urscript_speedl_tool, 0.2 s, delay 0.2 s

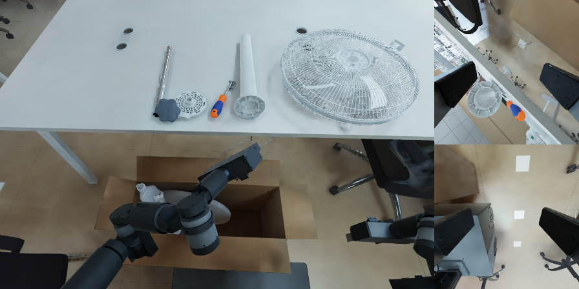R 493 804 92, 0 100 -1, 100 0 -6, 86. L 78 588 311, 44 59 68, -74 67 -10, 85. Camera 1331, -1 86 51, 100 1 0

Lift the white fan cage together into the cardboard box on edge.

speedl(in_tool([0.000, 0.000, 0.000, 0.00, 0.00, 0.00]), a=5) # right
rq_move(0) # right
speedl(in_tool([-0.018, -0.203, 0.093, 0.70, 0.05, -0.89]), a=5) # left
rq_move(0) # left
